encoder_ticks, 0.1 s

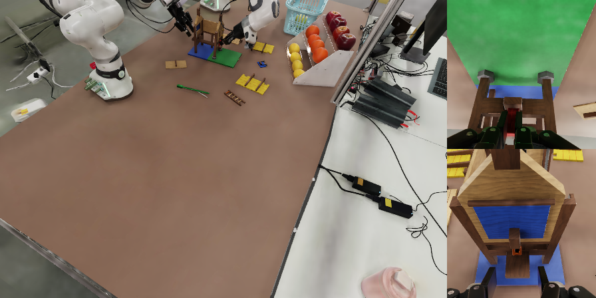R joints -5 -77 103 -132 54 137 59, 94 -12 100, 64 8 -77, 12 -99 0, 48. L joints -30 48 -22 -86 -20 101 -47, 290 10 94, -72 -7 -69, 11 -99 -2, 13. Camera 861 -1141 862, -23 53 -82, 88 47 6
1994,1173,3218,543,2657,3607,2714,48,1708,2597,1796,1075,1816,3196,1516,13

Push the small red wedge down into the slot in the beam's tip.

1994,1173,3218,543,2657,3607,2714,48,1709,2596,1795,1072,1816,3199,1517,24
